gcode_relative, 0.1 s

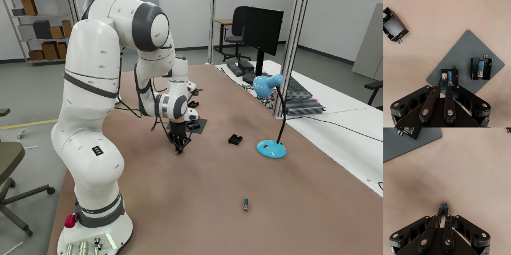R 318 -171 16, 0 0 -100, 63 -77 0, 14. L 403 137 36, 0 0 -100, 15 -99 0, 13. Camera 125 -1041 694, 24 82 -53, 96 -28 0

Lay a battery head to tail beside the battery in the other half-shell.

T1 G91 G1 X0.1 Y0.0 Z1.2 A0.0 B0.0 C0.0 S0.3
T2 G91 G1 X0.2 Y0.5 Z0.3 A-0.1 B-0.3 C0.1 S27.9
